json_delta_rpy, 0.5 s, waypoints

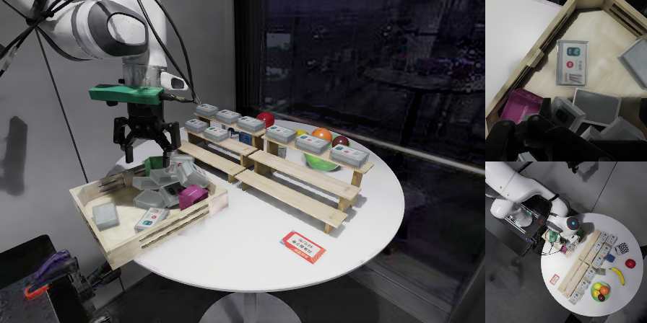R 412 56 144, -23 -13 -97, -58 82 3, 83. Camera 200 -490 453, 60 64 -49, 73 -69 -1

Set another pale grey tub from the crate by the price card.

{"arm": {"position": {"x": 6.2, "y": -11.9, "z": -9.3}, "rotation": {"roll": -1.2, "pitch": -0.6, "yaw": -0.8}, "grip": 1.00}}
